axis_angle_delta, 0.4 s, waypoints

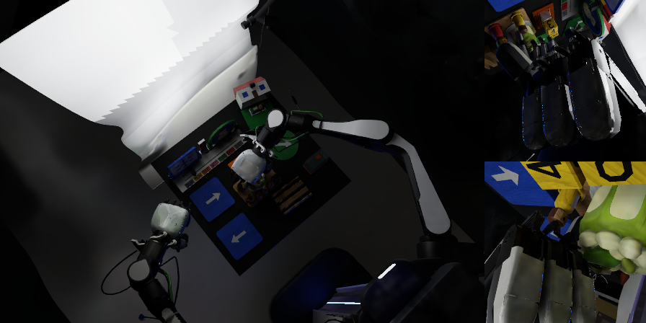R 436 -9 42, -57 3 -82, -4 -100 -1, 58, tips 39 113 69, 42 30 76, 23 74 5, 38 72 -9, 49 71 -26. L 440 271 160, -48 -39 -78, 63 -78 1, 18, tips 34 -95 73, 35 -49 74, 17 -76 7, 31 -76 -4, 42 -79 -24. Camera 215 248 1392, 21 -19 -96, -68 -74 0

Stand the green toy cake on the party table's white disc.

right position: 0.0 0.1 -0.4; rotation: 0.46 0.89 0.03 2.0; gripper: 5.0; index: 0.0 0.0 0.0
left position: 0.0 0.0 0.0; rotation: 0.72 0.01 -0.69 0.1; gripper: 2.1; thumb: 0.0 0.0 0.0; index: 0.0 -0.1 0.0; middle: 0.0 0.0 0.0
